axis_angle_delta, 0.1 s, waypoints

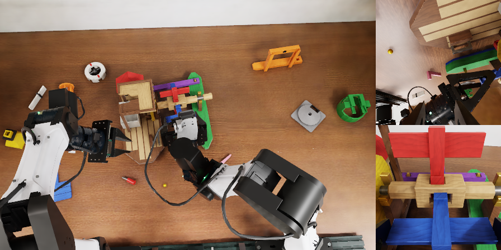R 371 34 93, 93 15 -33, 17 -99 2, 84. L 278 178 140, 9 -64 -76, 97 -10 20, 26. Camera 19 32 914, 37 -2 -93, -4 -100 0

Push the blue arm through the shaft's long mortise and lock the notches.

right position: -0.4 0.4 0.0; rotation: 0.15 0.05 0.99 0.9; gripper: 8.2
left position: 0.1 0.0 0.0; rotation: -0.94 -0.11 -0.33 0.3; gripper: 2.7
